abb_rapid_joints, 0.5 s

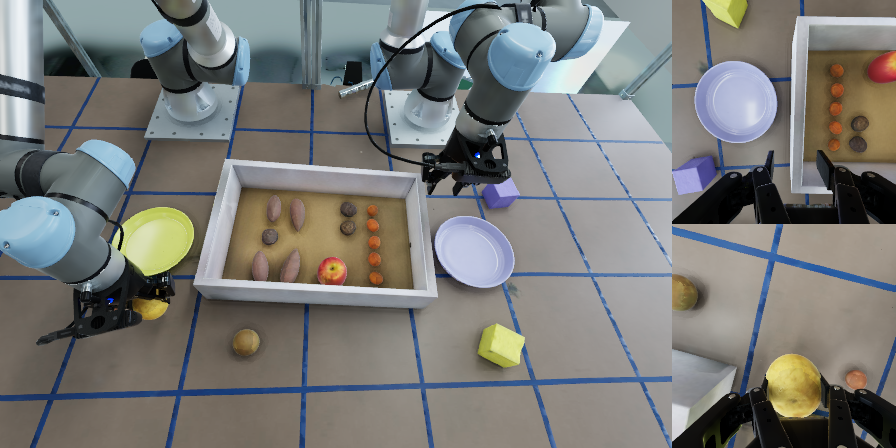R joints 83 -63 100 -129 -89 -22, 627 -312 64, -1 0 -100, 26 -97 0, 57. L joints -83 -83 -122 -64 90 8, 424 287 192, 0 0 -100, -5 -100 0, 53. Camera 813 20 708, -50 6 -86, 2 100 6
T_ROB_R: MoveAbsJ [82.9,-63.1,99.7,-129.0,-89.4,-22.1], vmax, fine, tool0;
T_ROB_R: g_MoveTo 56.8;
T_ROB_L: MoveAbsJ [-83.3,-83.0,-122.2,-63.9,90.2,8.0], vmax, fine, tool0;
T_ROB_L: g_MoveTo 52.6;

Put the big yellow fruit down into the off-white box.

T_ROB_R: MoveAbsJ [82.8,-65.3,98.5,-126.0,-89.3,-22.1], vmax, fine, tool0;
T_ROB_R: g_MoveTo 44.5;
T_ROB_L: g_MoveTo 52.9;
